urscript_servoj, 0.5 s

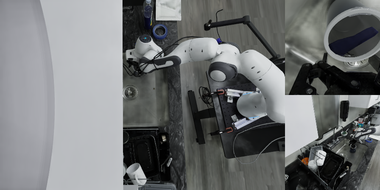R joints -46 77 20 -59 2 138 -82, 683 -378 -59, 28 22 -93, -61 79 0, 88. Camera 667 31 1205, -1 -18 -98, -99 15 -1
servoj([-0.7991, 1.3385, 0.3490, -1.0313, 0.0269, 2.4156, -1.4261])
rq_move(1)

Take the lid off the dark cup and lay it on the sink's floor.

servoj([-0.8050, 1.3263, 0.3484, -1.0475, 0.0280, 2.4211, -1.4284])
rq_move(0)
